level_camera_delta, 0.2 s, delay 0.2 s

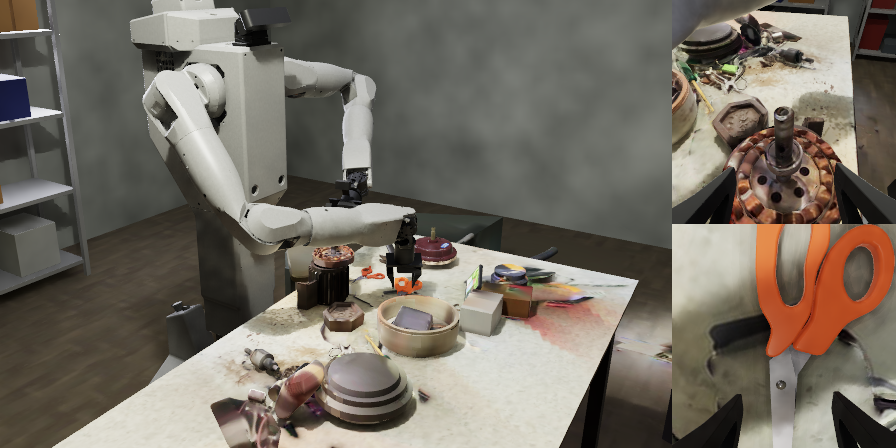R 198 863 1848, 1 98 20, 100 0 -2, 54. L 5 705 1912, -31 35 -88, -94 0 33, 60. Camera 908, 0 34 94, 100 0 0

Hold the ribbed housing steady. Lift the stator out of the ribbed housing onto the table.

R443471440520509498506 L499501502500500500499
